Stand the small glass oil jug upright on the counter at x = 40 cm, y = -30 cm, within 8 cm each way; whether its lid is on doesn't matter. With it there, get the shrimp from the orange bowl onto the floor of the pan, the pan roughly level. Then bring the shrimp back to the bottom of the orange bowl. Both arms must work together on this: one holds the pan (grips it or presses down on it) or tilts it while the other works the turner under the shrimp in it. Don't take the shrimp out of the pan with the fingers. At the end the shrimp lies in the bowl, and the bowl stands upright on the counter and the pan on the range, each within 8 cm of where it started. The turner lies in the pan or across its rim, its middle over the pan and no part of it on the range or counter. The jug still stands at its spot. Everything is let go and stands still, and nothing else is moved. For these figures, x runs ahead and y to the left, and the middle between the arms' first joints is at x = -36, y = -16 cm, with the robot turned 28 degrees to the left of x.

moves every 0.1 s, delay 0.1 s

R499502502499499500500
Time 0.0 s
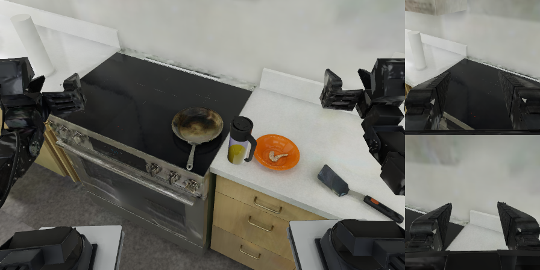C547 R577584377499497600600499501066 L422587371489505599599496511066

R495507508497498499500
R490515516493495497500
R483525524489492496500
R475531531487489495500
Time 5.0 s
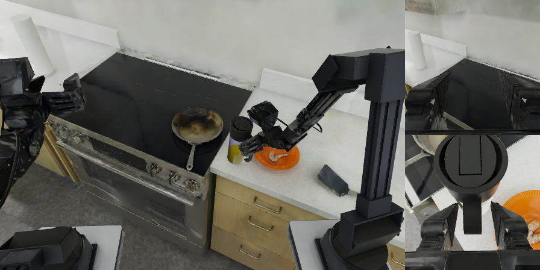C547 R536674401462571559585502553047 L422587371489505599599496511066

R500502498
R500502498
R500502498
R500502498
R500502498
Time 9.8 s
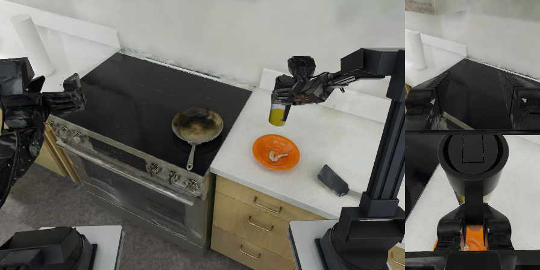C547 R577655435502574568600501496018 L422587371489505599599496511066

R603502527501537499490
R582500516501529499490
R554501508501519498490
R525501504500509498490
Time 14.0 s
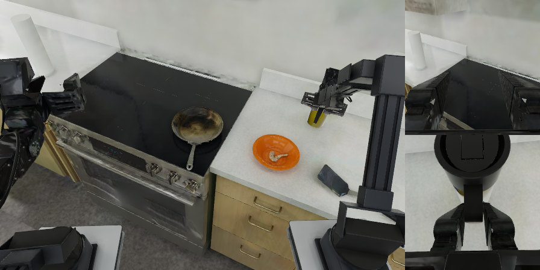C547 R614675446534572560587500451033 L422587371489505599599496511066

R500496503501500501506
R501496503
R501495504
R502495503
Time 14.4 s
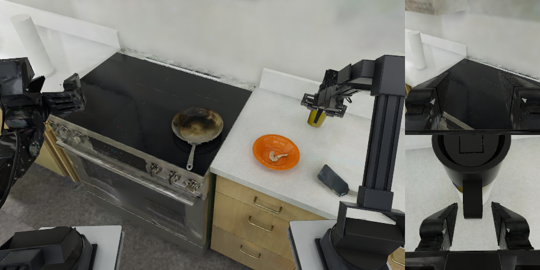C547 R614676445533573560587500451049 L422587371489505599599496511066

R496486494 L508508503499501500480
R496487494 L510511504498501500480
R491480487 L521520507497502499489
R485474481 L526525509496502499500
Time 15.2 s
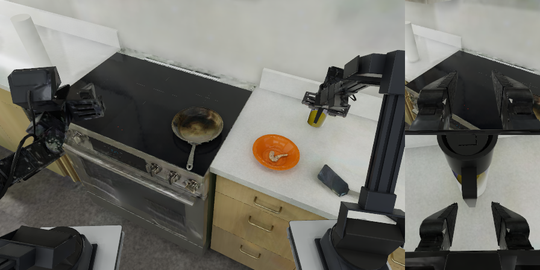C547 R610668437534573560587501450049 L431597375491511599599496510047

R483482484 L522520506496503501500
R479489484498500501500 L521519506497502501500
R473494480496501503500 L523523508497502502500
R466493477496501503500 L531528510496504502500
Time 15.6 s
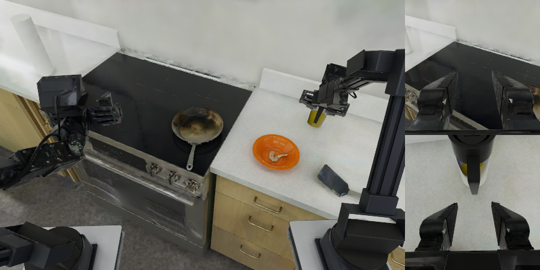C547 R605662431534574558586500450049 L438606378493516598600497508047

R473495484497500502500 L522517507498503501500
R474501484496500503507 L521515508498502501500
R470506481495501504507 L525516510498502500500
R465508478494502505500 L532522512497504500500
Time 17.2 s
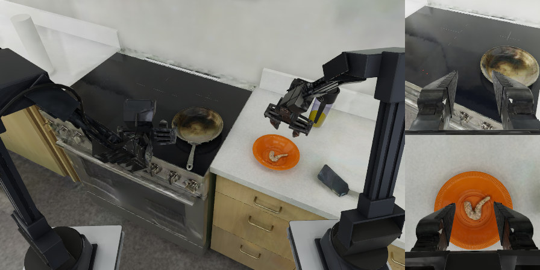C547 R571670409524589539582503442055 L467639390500535594600502500047

R475518481493499502500 L526511507499503499500
R487512487496499501500 L526512507499503499500
R496508492 L529516509498503499500
R498507493 L532519509497504499500
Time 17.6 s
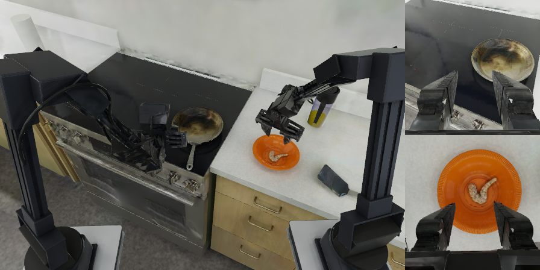C547 R564673405522591534581502442055 L474647393501539592600502498047

R498507493 L527511506499504499500
R498507493 L523508505499503499500
R498505495 L522506506
R498503497 L522505505499503498500
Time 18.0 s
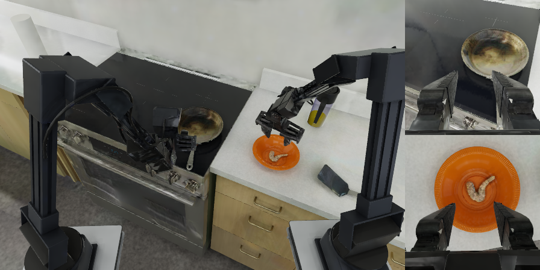C547 R564674404522592533581501442055 L480654396503543590600503496047

R499502498 L520503504499503498500
L518501504
L517498503
L516497503
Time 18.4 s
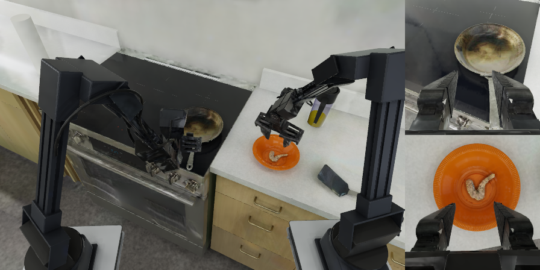C547 R564675404522592533582501442055 L484659398504545589600502495047

L515496502501502499500
L515497502
L515496503
L513495502501503499500
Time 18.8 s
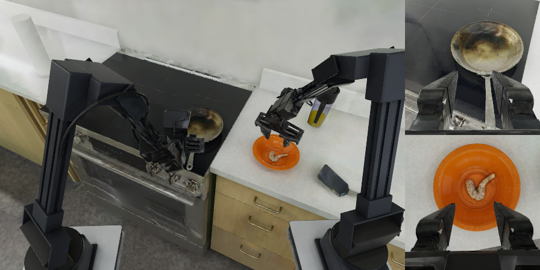C547 R564675404522592533582501442055 L486661398504546589600502495047

L510492501501503499500
L509491501502502499500
L508490501502502499500
L508490501502502499500
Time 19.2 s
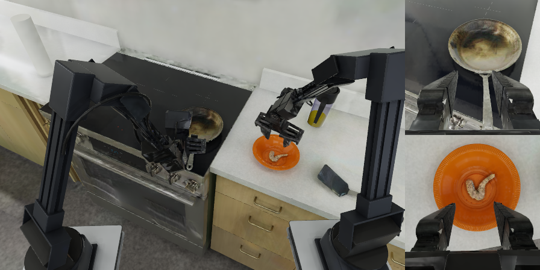C547 R564675404522592533582501442055 L487662399505547588600502494047

L508490501502502499500
L508490501502502499500
L507490501
L503493501
L501496501
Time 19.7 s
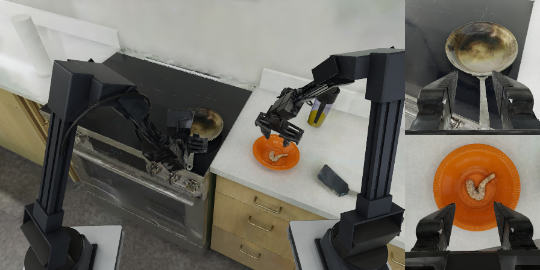C547 R564675404522592533582501442055 L488660399506546589600501492047

L501497501
hold
hold
hold
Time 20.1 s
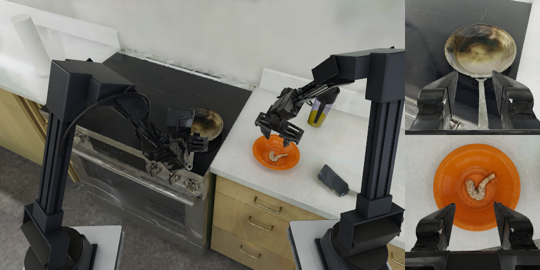C547 R564675404522592533582501442055 L489659399507545589600501492047

hold
R504514504 L503515501
R507527509 L507529502
R508529511 L507533501
R509528514 L506537500
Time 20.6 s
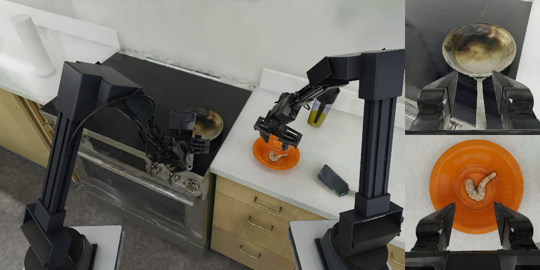C547 R564681404522592532582500443055 L490663400507544589600501492047

R509528514 L506537501
R508524511 L504533500
R506520509 L502528501
R505516508 L501525500
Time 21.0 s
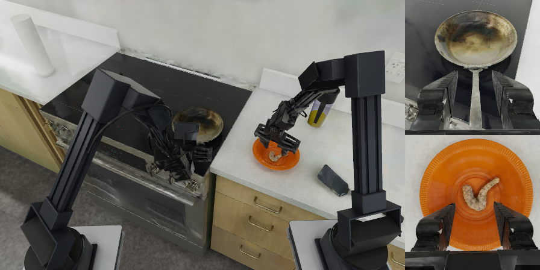C547 R566691406522592532582500443055 L492674401507544589600501492047

R504514507 L499523500
R504508506 L498517499
R503507506 L497515499
R503506506 L496514499
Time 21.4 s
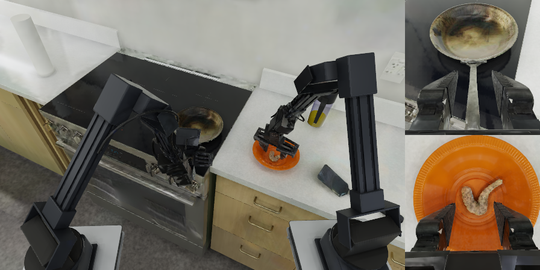C547 R566696407522592532582500443055 L493679401507544589600501491047

R503507506 L496515500
R503506506 L496514500
R504507505 L495514500
R504507505 L495514500
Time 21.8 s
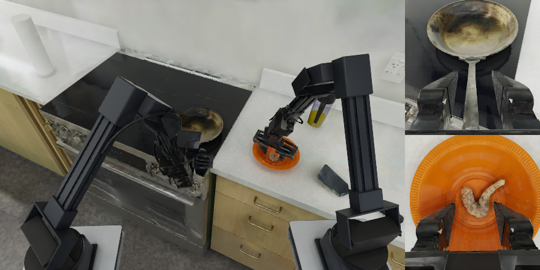C547 R566698407522592532582500443055 L494682401507544589600501491047

R504504505 L495512501
R504501505 L494509501
R503500504 L494507500
R503501504 L493506500
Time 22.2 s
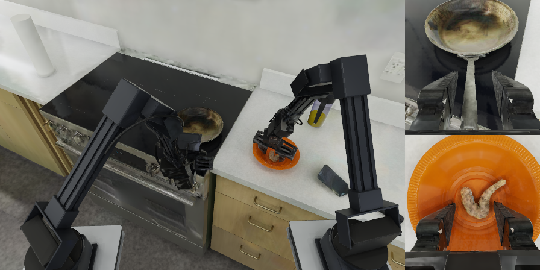C547 R566700407522592532582500443055 L494684401508544589600501491047

R504501503 L493506500
R504501502 L494506500
R503501500 L495504500
R502500500 L496503500
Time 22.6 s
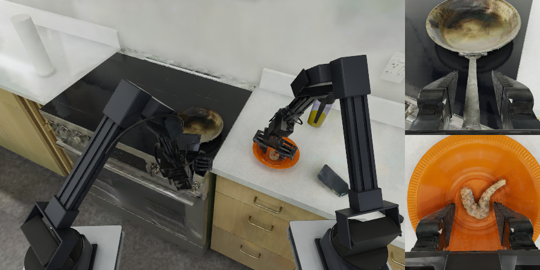C547 R567700408522592533582501443055 L493685401507545589600501492047

hold
hold
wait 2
R501500500500500500460 L500500499500500500460
R500500500500500500460 L500500499500500500460
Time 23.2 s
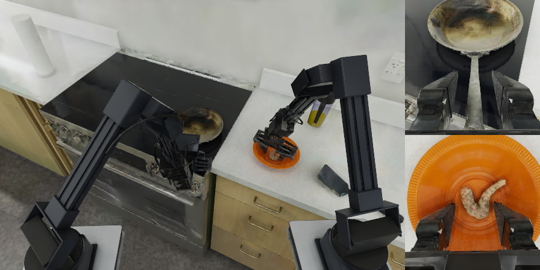C547 R567700408522592533582501443049 L493685401506545589600501492040

R500500500500500500460 L500500499500500500468
R500501499499500500468 L500500499500501500486
R500501499499500500468 L500500499500501500486
R499500500500500499468 L500500499500500500486
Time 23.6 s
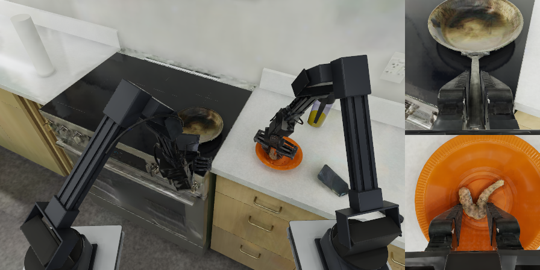C547 R567700408522592533582501442033 L493685401507545589600501492015

R499487500 L496500486
R499475500 L492501473
R497464501 L490501463
R495457504 L491499460
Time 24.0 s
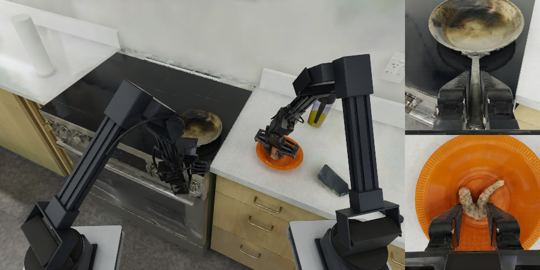C547 R568697408523592531582499442033 L491686397506544590600501493015

R492457505 L491498463
R489461506 L493498468
R488466506 L493498474
R488474505 L495498483
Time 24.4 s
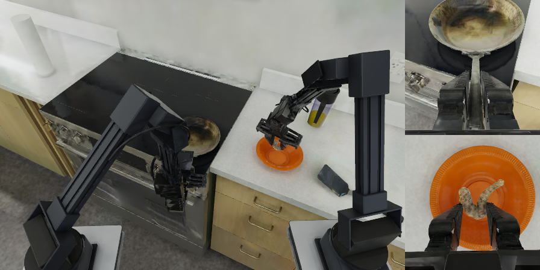C547 R568686408524592530581499441033 L488686385506544589600501492015

R490482506502499502490 L495498485
R492487506503498501490 L496499486
R493489506503498501490 L496499486
R494489507503498501490 L496499487
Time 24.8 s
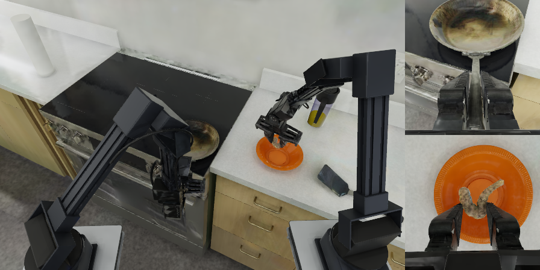C547 R567683408524593530581498441033 L487685380506544590600501492015

R493490506503498501490 L496500488
R493490506503499501490 L496500488
R494492505 L497499489
R496495503 L497500489
